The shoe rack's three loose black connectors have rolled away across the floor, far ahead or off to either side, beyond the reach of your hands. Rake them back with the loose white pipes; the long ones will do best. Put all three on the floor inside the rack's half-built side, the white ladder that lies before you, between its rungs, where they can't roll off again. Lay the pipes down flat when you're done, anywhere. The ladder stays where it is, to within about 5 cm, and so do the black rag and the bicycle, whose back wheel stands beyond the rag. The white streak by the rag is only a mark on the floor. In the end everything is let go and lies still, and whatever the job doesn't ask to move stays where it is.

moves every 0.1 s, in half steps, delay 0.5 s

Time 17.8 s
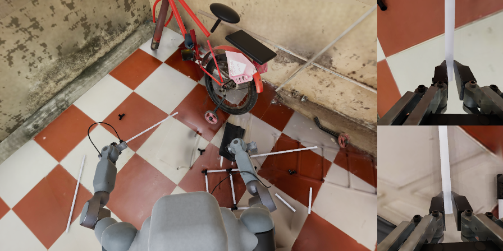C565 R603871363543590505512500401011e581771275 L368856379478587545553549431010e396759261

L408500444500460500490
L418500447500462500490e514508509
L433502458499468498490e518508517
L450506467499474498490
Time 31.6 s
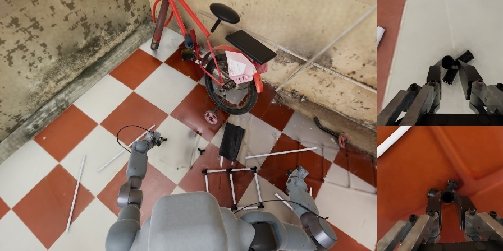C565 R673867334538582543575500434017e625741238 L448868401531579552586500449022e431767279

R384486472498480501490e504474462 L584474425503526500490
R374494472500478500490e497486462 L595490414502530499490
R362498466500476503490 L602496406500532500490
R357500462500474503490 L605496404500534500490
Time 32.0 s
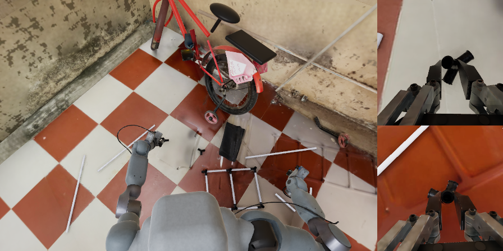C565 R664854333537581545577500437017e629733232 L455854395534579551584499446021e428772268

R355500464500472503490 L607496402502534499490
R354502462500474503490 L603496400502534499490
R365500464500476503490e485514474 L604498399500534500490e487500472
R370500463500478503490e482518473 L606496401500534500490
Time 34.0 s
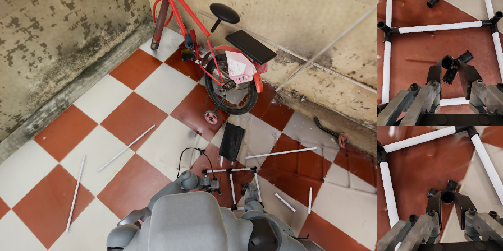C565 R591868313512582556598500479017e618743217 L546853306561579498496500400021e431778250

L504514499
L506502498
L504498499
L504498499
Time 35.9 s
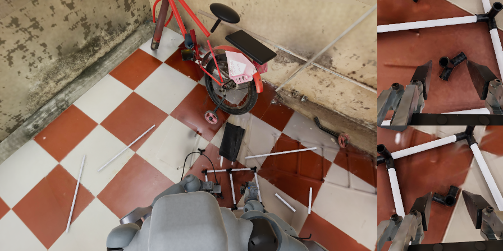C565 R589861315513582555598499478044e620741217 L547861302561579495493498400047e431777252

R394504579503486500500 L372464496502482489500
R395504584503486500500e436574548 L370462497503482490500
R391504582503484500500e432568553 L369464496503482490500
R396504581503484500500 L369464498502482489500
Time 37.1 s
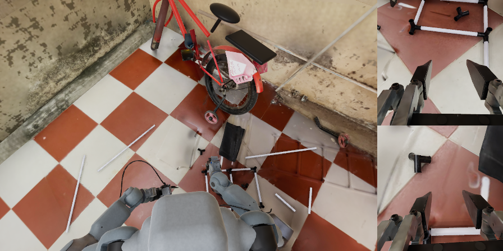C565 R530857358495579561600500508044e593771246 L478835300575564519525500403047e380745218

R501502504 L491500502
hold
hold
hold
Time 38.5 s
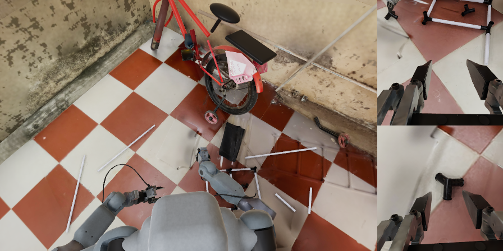C565 R518864372495581558600500508044e580774262 L464832300575562523530500405047e375735214

R503504500
hold
hold
R500500503500500500460
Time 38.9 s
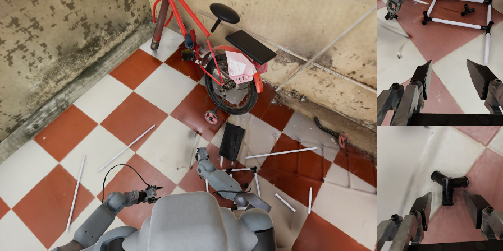C565 R518873373497582558600500506044e577775267 L464832300575562523530500405047e375735214

R500500503500500500460
R500500503500500500468
R498500501500500500484
R500500500500500500484
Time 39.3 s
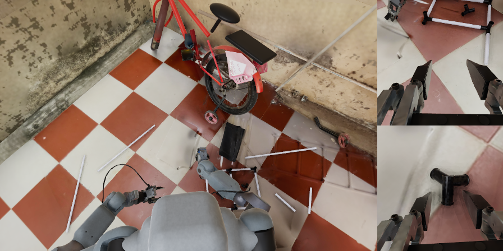C565 R519873373497582557600500506044e576775268 L464832300575562523530500405047e375735214

R500500500500500500484
hold
R502482493
R508464487
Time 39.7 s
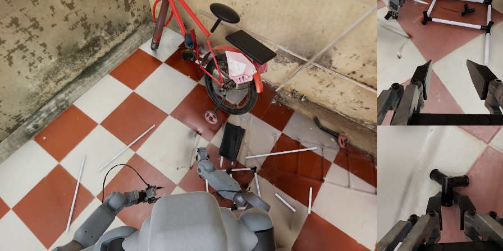C565 R519873374497582557600500506017e577774267 L464832300575562523530500405047e375735214

R512436476
R515418466
R520424450501496502490
R526440435501492502490e580470460
R540468417500490503490e591460454
R543480408501488502490
R548494391498488501490
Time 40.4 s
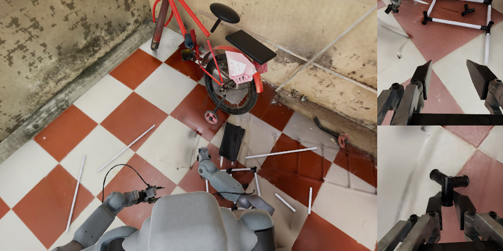C565 R522863369498582557600499506017e584773263 L464832300575562523530500405047e375735214

R551498384498488501490
R550498393500488500490
R544500399500488500490
R536508418500490500490
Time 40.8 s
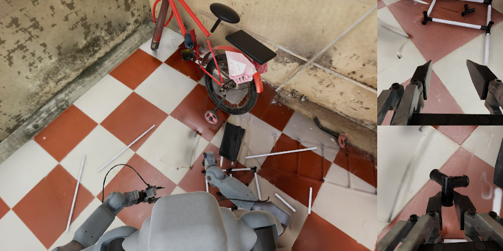C565 R529855357494582557599499510017e598767255 L464832300575562523530500405047e375735214

R532518429497492500490
R522542449
R518562464
R513570478
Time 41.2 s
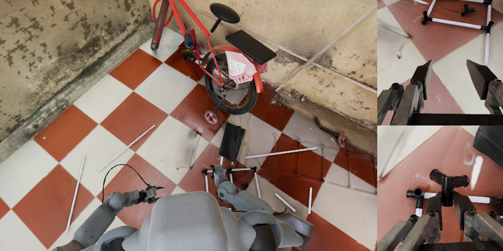C565 R541855334489581557598500519017e614755243 L464832300575562523530500405047e375735214

R511568484
R506550495
R506536498e481518492
R503516500e488510491
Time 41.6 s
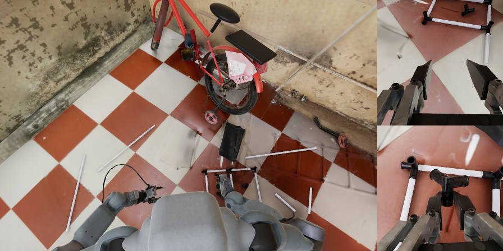C565 R545862324486581556597500523017e619750239 L464832300575562523530500405047e375735214

R503506498
hold
hold
hold
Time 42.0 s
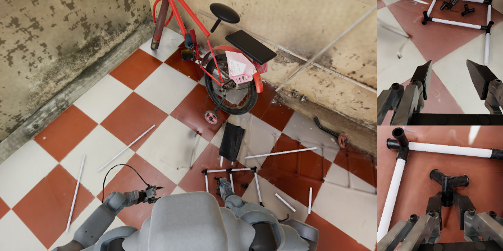C565 R546872322487582556597500523017e615754238 L464832300575562523530500405047e375735214

R502500499500498500528
R500500500500498500528
R504488499500500500524
R506476498500500500507
R506450498
R506430498
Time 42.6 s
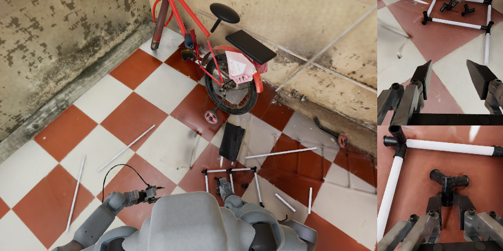C565 R546873322486582556597500523020e615754237 L464832300575562523530500405047e375735214

R510406497
R516392495
R524396492504500502500
R529404488e547418492
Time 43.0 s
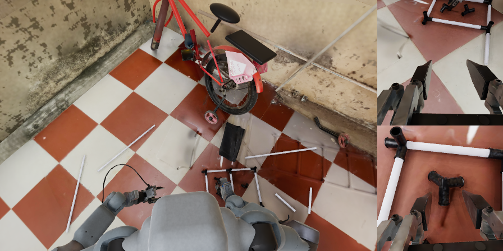C565 R548868321487582555597500523043e618750237 L464832300575562523530500405047e375735214

R529426486e539424496
R526438491
R517458492
R509470496
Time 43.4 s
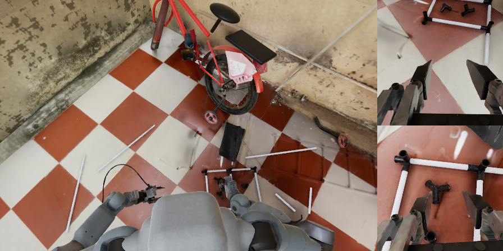C565 R553849321487582557597499523043e627738237 L464832300575562523530500405047e375735214

R502486496
R500494500
hold
hold
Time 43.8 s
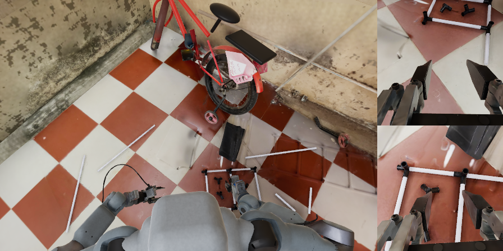C565 R559837318487581557597500523043e633726237 L464832300575562523530500405047e375735214

hold
hold
hold
hold
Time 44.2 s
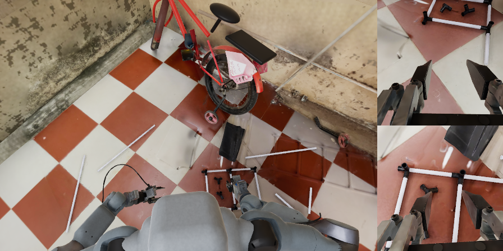C565 R560836318487581557597500523043e635722238 L464832300575562523530500405047e375735214

hold
hold
hold
hold
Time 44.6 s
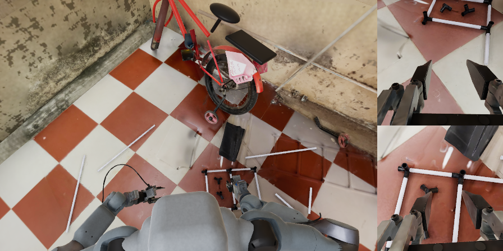C565 R560836318487581557597500523043e635722238 L464832300575562523530500405047e375735214

hold
hold
hold
hold
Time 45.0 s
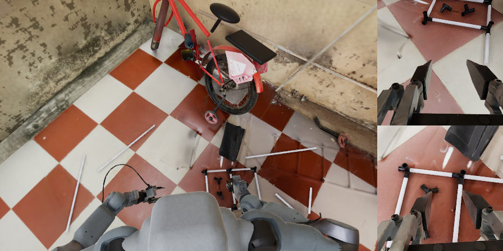C565 R560835318487581557597500523043e635722238 L464832300575562523530500405047e375735214

done
